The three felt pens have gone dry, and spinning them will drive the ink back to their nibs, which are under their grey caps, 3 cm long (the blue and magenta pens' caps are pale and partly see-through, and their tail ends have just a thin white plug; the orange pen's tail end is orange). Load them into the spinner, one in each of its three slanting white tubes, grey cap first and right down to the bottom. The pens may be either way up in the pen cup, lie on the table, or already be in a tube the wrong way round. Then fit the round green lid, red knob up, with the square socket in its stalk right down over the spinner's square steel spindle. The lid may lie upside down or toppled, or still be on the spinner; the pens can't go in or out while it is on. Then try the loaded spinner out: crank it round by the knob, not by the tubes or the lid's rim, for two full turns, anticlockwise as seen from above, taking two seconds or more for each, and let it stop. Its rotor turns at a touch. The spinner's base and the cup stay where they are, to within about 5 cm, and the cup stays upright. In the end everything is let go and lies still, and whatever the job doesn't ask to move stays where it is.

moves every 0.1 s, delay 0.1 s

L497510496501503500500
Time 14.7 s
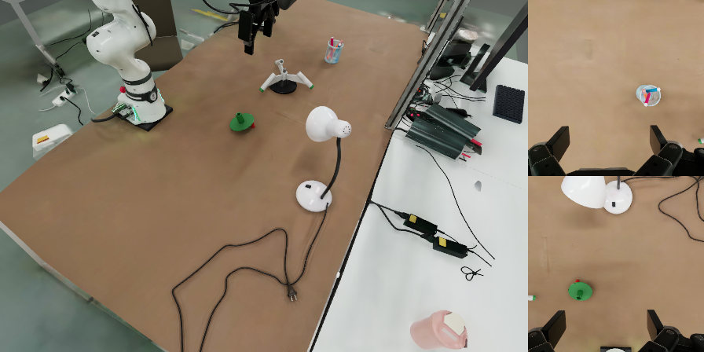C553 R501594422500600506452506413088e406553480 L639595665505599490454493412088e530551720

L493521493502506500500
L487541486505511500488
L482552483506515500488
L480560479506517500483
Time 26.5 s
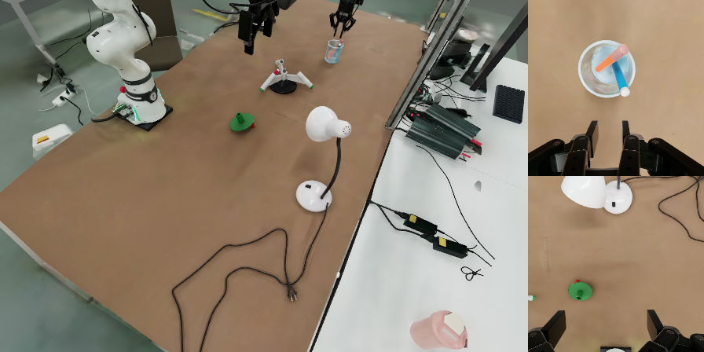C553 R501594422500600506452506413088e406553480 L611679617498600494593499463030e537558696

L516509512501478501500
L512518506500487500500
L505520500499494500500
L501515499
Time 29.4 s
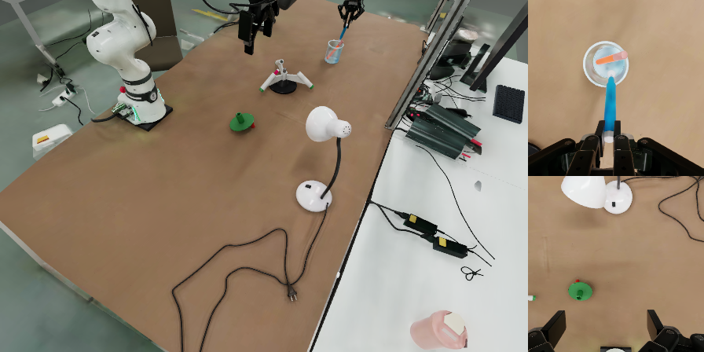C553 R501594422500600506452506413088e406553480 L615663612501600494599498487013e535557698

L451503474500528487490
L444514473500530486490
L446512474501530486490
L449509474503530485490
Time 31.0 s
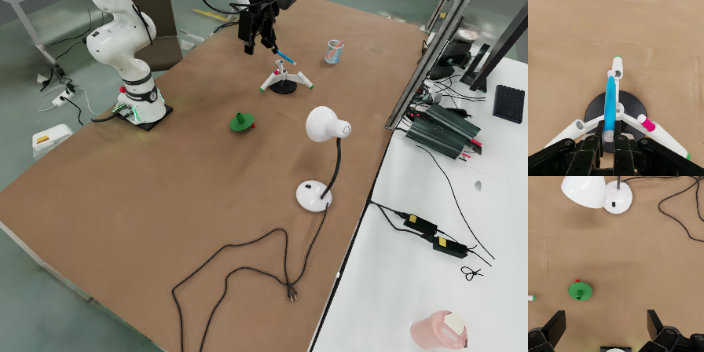C553 R501594422500600506452506413088e406553480 L527680567558579480468499405013e511563681

L509510493
L505501497
L503499498
L501499499
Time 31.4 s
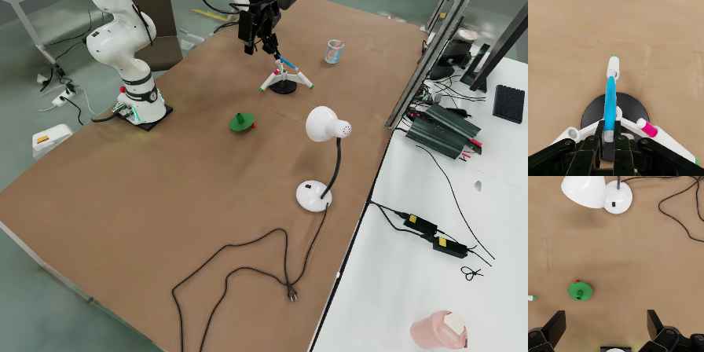C553 R501594422500600506452506413088e406553480 L529684565558579480466501406013e511566677

L501499499
L501499499
L501499499
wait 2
L503504499500501499490
L504510499501502499490
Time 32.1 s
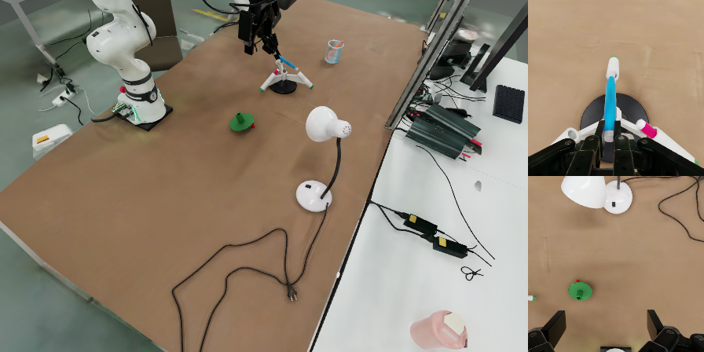C553 R501594422500600506452506413088e406553480 L530684565559578480466501406013e511566676

L505514499
L505514499
L507505497501500503490
L508501496502500506490
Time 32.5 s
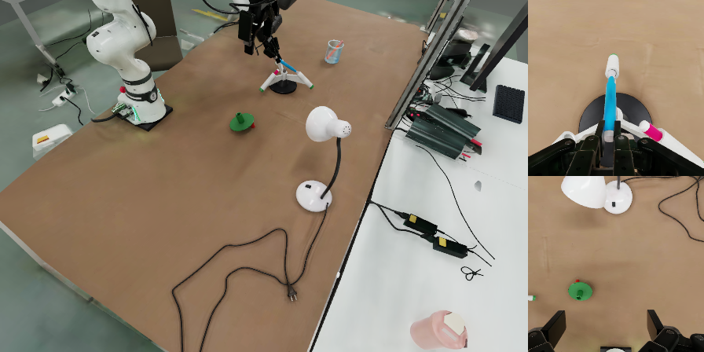C553 R501594422500600506452506413088e406553480 L532689565558579480465502406013e513568675

L514493495505500514490
L519488495507500519490
L525499493505500514490
L527514491502501505490
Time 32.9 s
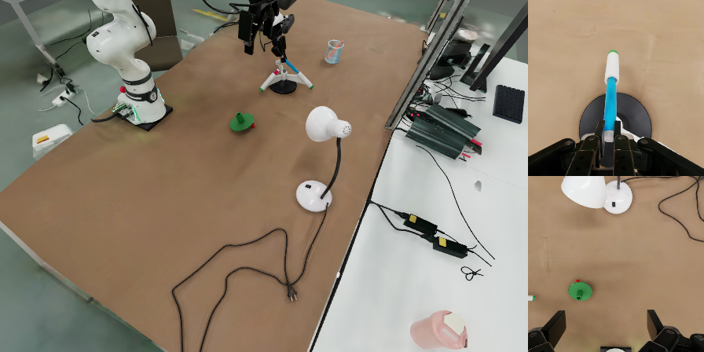C553 R501594422500600506452506413088e406553480 L539686562543589485465501406013e518568675

L522526490
L526524489
L521514492
L511509495
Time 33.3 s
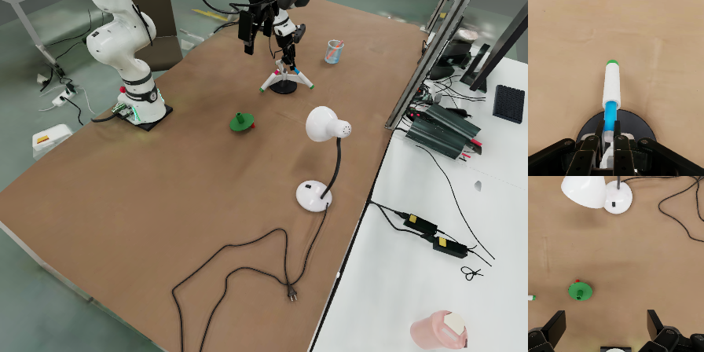C553 R501594422500600506452506413088e406553480 L550694559541590486464502407013e523573670

L502502498500500500517
L501500499500500500517
L500499500500500500517
L500500500500500500509
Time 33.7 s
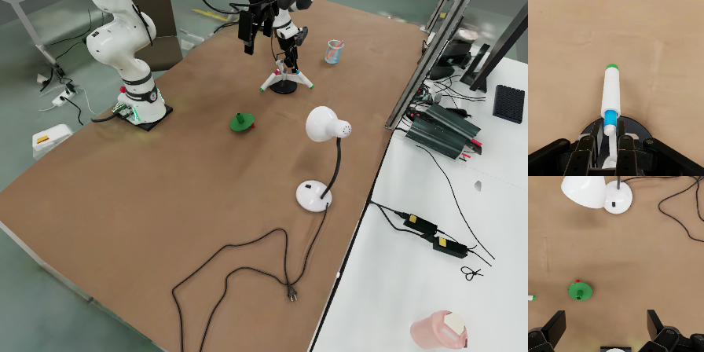C553 R501594422500600506452506413088e406553480 L552696558541590486464502407026e524574669

hold
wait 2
L496491502
L492482503
L496472515500498501500
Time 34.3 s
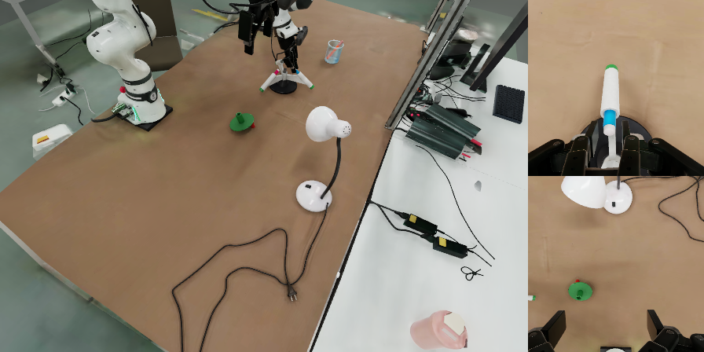C553 R501594422500600506452506413088e406553480 L551694558541590485464501407030e524573670

L504470526500496501500
L525482540500493502500
L537493546501491502500
L544500548500491502500
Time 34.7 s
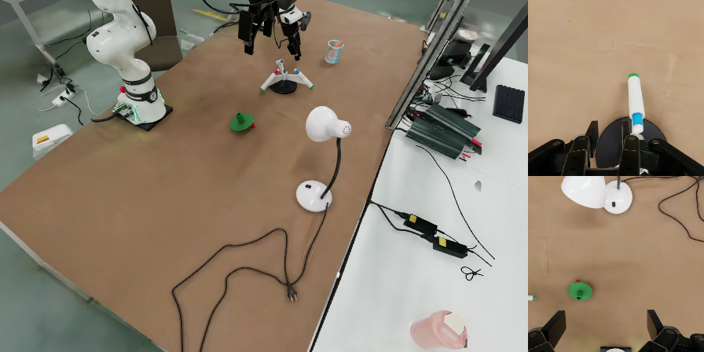C553 R501594422500600506452506413088e406553480 L557684569541591489472501404030e524565680

L541497546499492502500
L539495548500491502500
L539495547500491502500
L540496545500492501500
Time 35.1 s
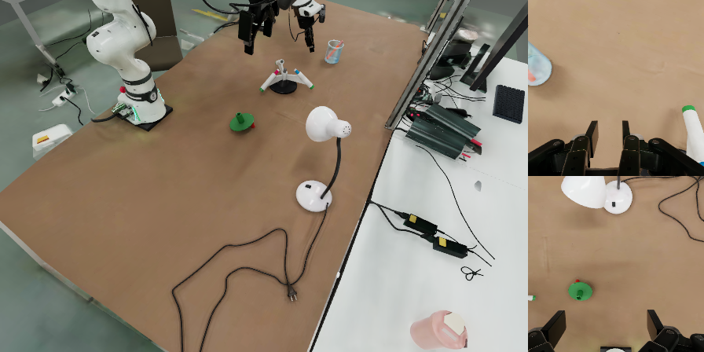C553 R501594422500600506452506413088e406553480 L576683589540591495486501401030e527559690

L540496546499492501500
L540495547499491501500
L540496547500491501500
L540496546500491501500
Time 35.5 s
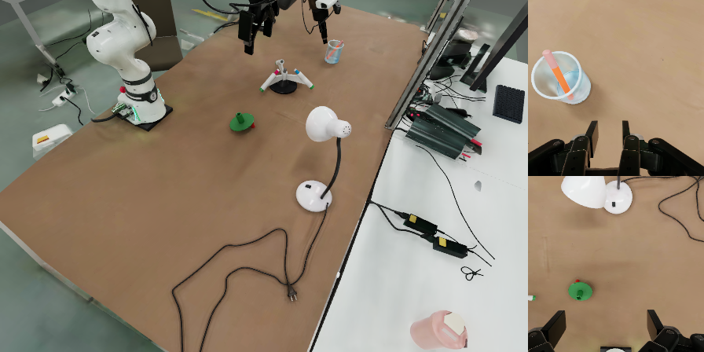C553 R501594422500600506452506413088e406553480 L595681608540592500500500400030e529556699

L540496544500491501500
L539496544500492501500
L537497541500492501500
L527507528499495501500
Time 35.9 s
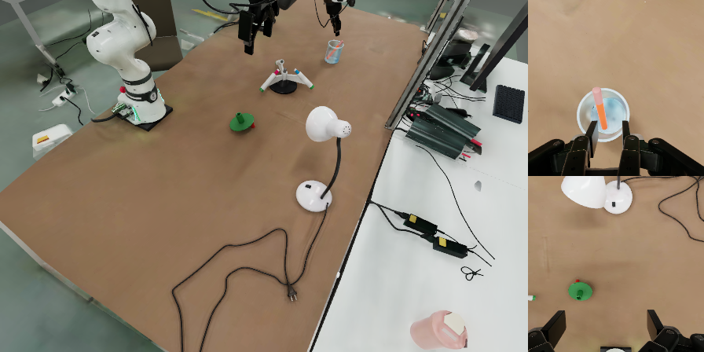C553 R501594422500600506452506413088e406553480 L613680627538592506514501401030e531554704

L520516517500498500500
L510519505
L508514501
L504504499
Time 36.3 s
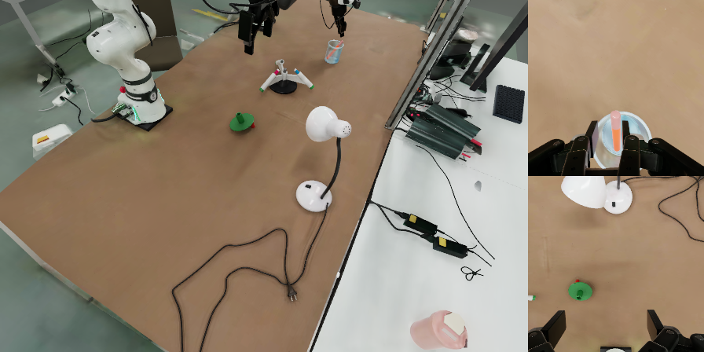C553 R501594422500600506452506413088e406553480 L620685634538592507517501402030e535555703

hold
hold
hold
L504508499
L508516499499502501500
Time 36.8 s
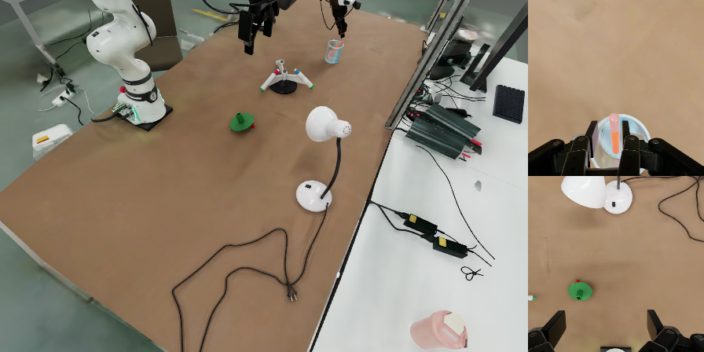C553 R501594422500600506452506413088e406553480 L621686634538592507517501402030e536556702

L510520499
L509517500
L506510500
L504508499
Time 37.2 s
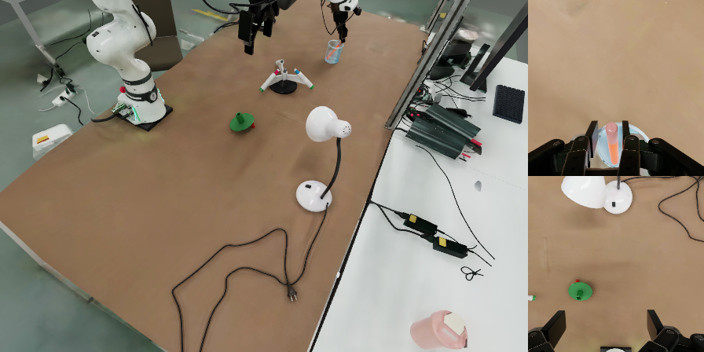C553 R501594422500600506452506413088e406553480 L624693634537593506516500401030e540559699

L503505500500501500470
L502502500500501500470
L501500500500500500473
L501500500500500500483
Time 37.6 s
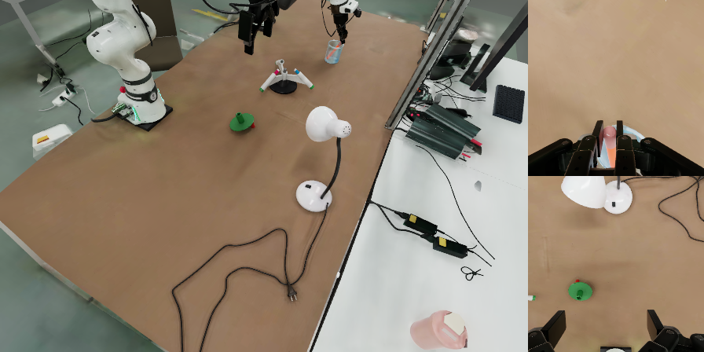C553 R501594422500600506452506413088e406553480 L625695634537593506515500401015e541560697

L500500500500500500488
L500500500500500500488
R504505509502495500500 L504491501501500500488
R508510518504490499500 L509482502
R517519536507482498492 L512468503
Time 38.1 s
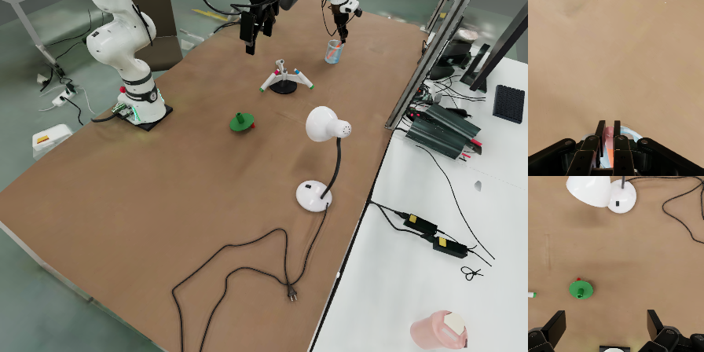C553 R502595424500600508457507410088e406553480 L626693634538592506515500401013e541559698

R522525547509476496492 L511461503
R524529554509474495488 L510449503
R524529553509474494495 L510440502
R523528553510474492490 L496443492495495502490
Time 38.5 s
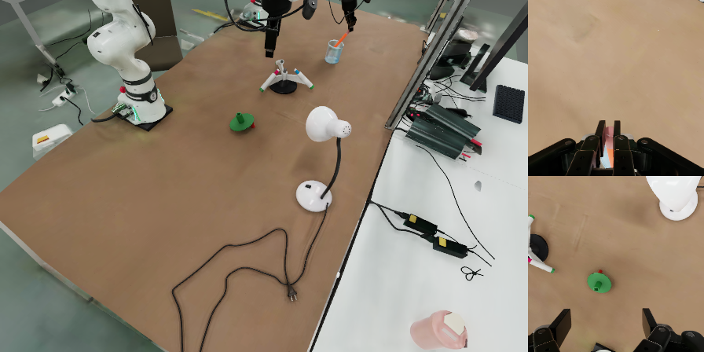C553 R512606444501598521492521403077e407553482 L632675634538592506515500401013e536556705

R524528553511474492495 L482453481491490503490
R524529552510474491489 L462479467486484506490
R526528553510474490494 L452494459483479508490
R526528554510475488489 L447503456482478509490
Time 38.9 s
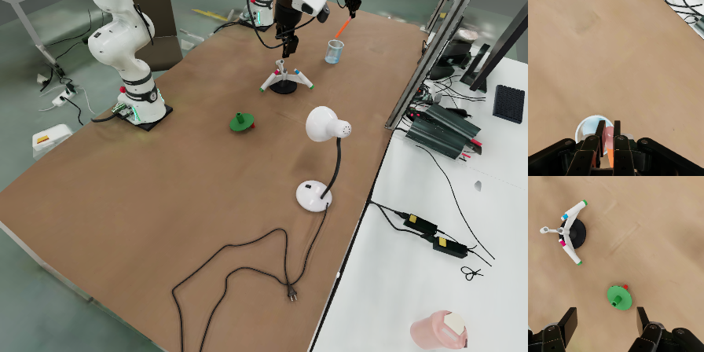C553 R523618467501593536534534412065e411554483 L623658624532595497534486407013e529552711

R524528553510475488495 L449501457483478509490
R524529552510476487490 L449498458484478510490
R525528553510476486495 L449499457484479511490
R526528552510477484489 L449500457485479512490
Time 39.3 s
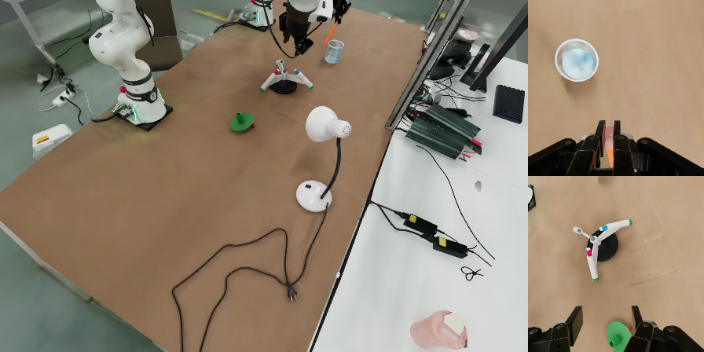C553 R534630490502587550570535438055e417556484 L600658606521596482566473430013e525552710

R526528553510478484493 L450500458485478513490
R525528553510478483488 L450499457486478514490
R525528553510478483494 L449500456487479515490
R525526550510480483490 L451501458488480516490
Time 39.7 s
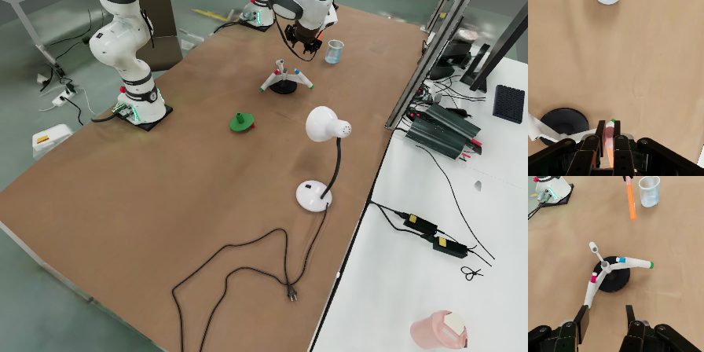C553 R544642513503578563593520471041e426561484 L579658588510594467589477462013e523552708

R524525549510482483495 L453500458489481516490
R517523540507488487493 L463500466492484513490
R511522532504494493500 L470499473494488511490
R504514519501498497500 L481499482496492508490
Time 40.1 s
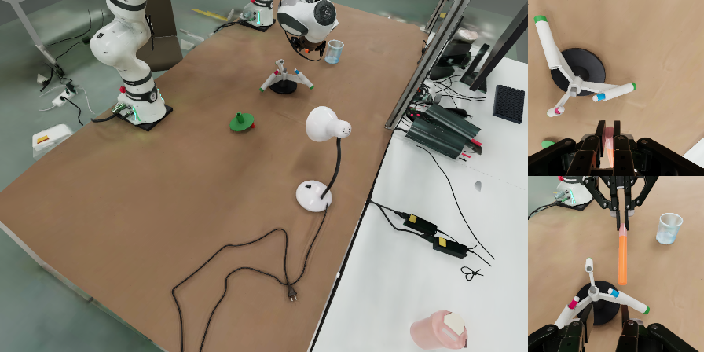C553 R553653532503570572600502494033e436568483 L560658572501590456599494489013e523553703

R502509512 L486499487497494506490
R500503504 L494500493498497502490
L497500498
hold
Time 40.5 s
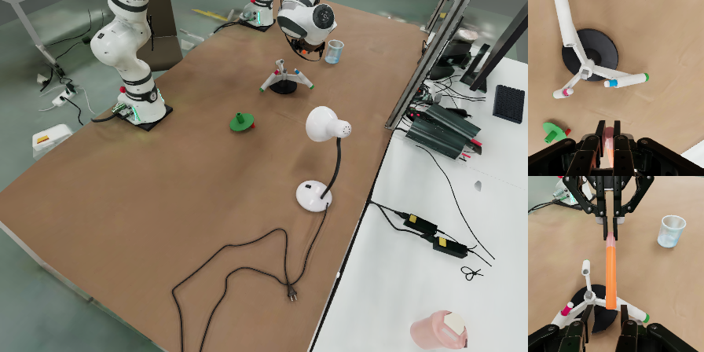C553 R554656537503569572600500495033e438569484 L555658568498588453600500496013e523554701

hold
hold
hold
hold
hold
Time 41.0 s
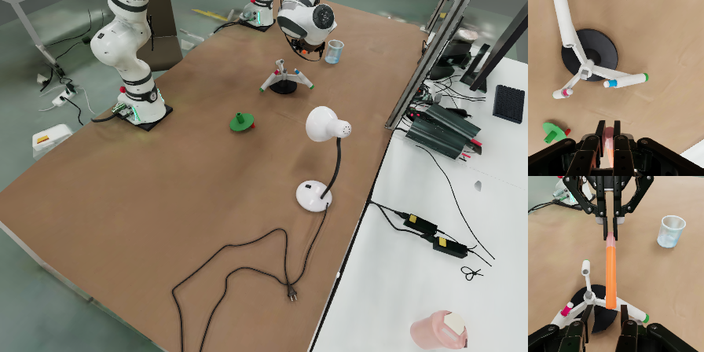C553 R554656537503569572600500495033e438570484 L555658568498588453600500496013e522554701

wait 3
R501505506
R502509513500499500500
R503512516
R503511513
R502508508
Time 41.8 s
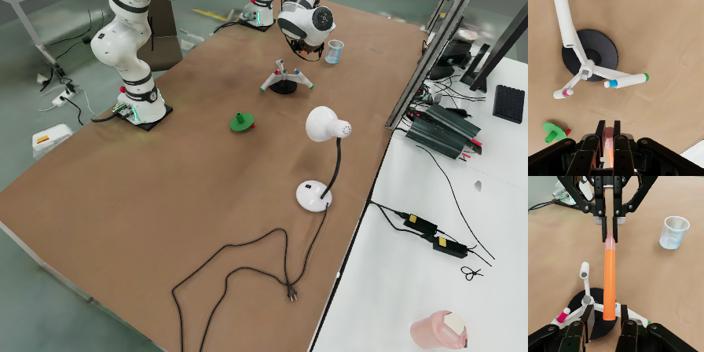C553 R554660542503569572600500496033e440571485 L555658568498588453600500496013e522554701

R501507507
R501504504500500500468
R501502501500500500468
R500500500500500500471
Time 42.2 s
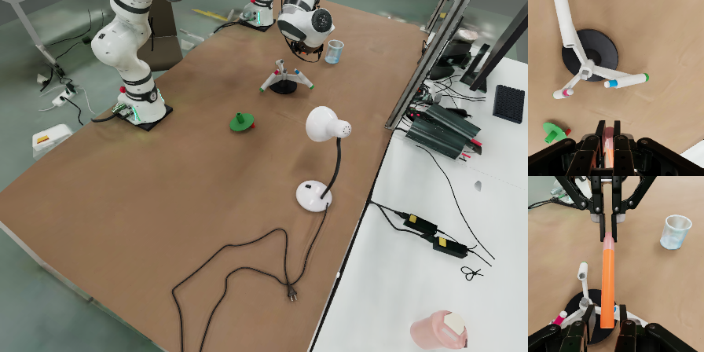C553 R555662544503569572600500496025e441572486 L555658568498588453600500496013e522554701

R500500500500500500481
R500500501500500500488
R500500501500500500488
R500500500500500500488 L501499500500500500516
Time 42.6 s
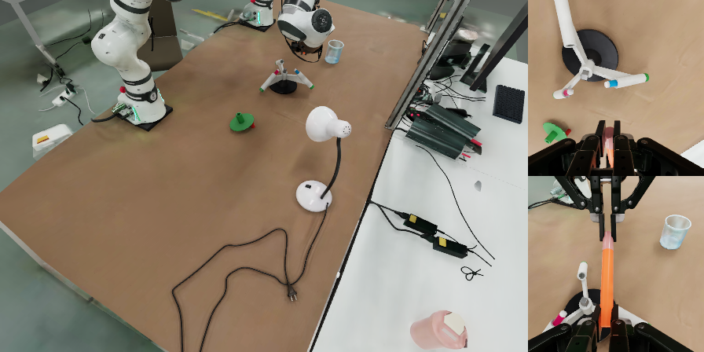C553 R555662544503569572600500496013e441572485 L555658568498588453600500496013e522554701

L501499500500500500516
L501493503500500500524
L499489506500500501515
R499502499498499500490 L501477519502502500507
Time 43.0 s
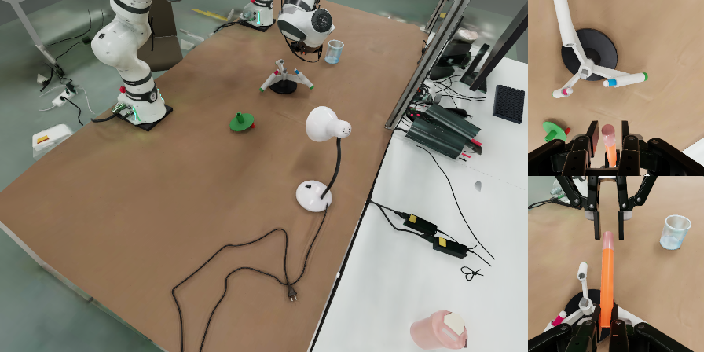C553 R555662544503569572600500496013e441572486 L556656568498588452600500496033e522553703

R498503500497499500490 L504470529503503498500
R488515503487495499490 L514481547509513494500
R480526506477492497490 L521500558515523490500
R473534511469490497490 L528511562518526490500
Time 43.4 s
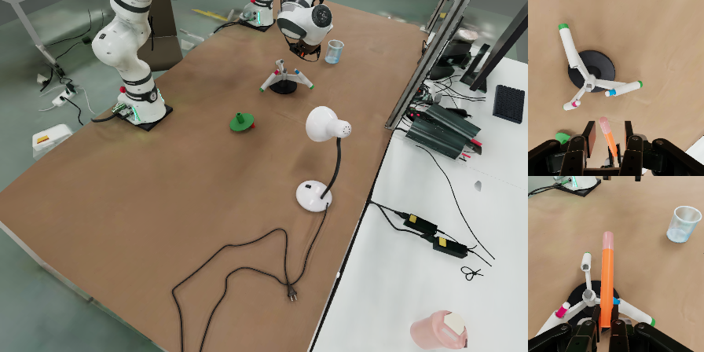C553 R551667544500577563600499502013e440571489 L559648583498592461598494481036e517550714

R473535511467489497490 L526508559517526491500
R481533508477492499490 L522506559516526494500
R490529511488496500490 L524506559516526495500
R498521506496499500490 L521506548514521497500
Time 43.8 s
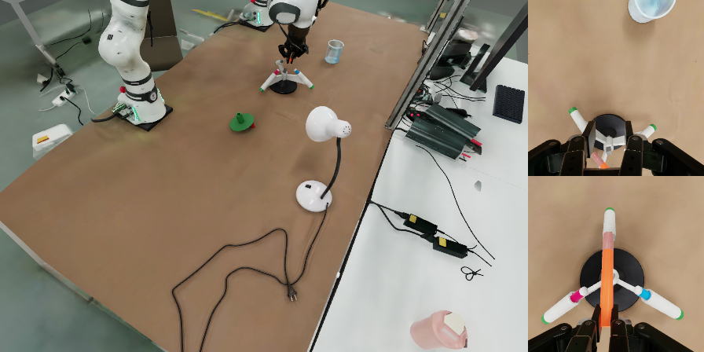C553 R541680551495595530599500517013e438569500 L570651609499599485581492442036e516550719

R500514505 L516504538511517498500
R501503504 L510502524507512499500
L508501517504506499500
R502500498 L503500507502503499500
